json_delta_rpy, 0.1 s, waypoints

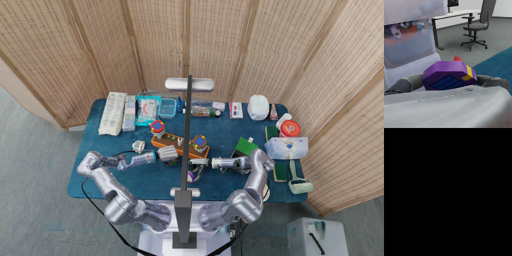R 248 -16 97, -82 55 -17, 57 82 -9, 73, tips -16 85 134, -22 149 134, -28 82 85, -45 82 78, -63 85 72. L 334 69 83, -19 -33 -93, 42 -88 23, 13, tips -6 95 114, 14 113 144, 16 84 79, 34 89 74, 51 88 66. Camera -188 -7 1331, 52 -1 -85, 2 -100 3

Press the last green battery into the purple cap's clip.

{"right": {"position": {"x": 2.3, "y": -1.8, "z": 3.6}, "rotation": {"roll": 1.1, "pitch": 3.9, "yaw": -2.7}, "grip": 0.27, "thumb": {"thumb_x": 0.0, "thumb_y": -0.1, "thumb_z": 0.1}, "index": {"index_x": 0.0, "index_y": -0.2, "index_z": 0.0}, "middle": {"middle_x": 0.0, "middle_y": 0.0, "middle_z": -0.1}, "little": {"little_x": 0.0, "little_y": 0.0, "little_z": 0.1}}, "left": {"position": {"x": -6.8, "y": -13.1, "z": 14.3}, "rotation": {"roll": -3.5, "pitch": -2.0, "yaw": -3.5}, "grip": 0.00, "index": {"index_x": 0.0, "index_y": -0.1, "index_z": 0.0}, "little": {"little_x": 0.0, "little_y": 0.0, "little_z": -0.1}}}
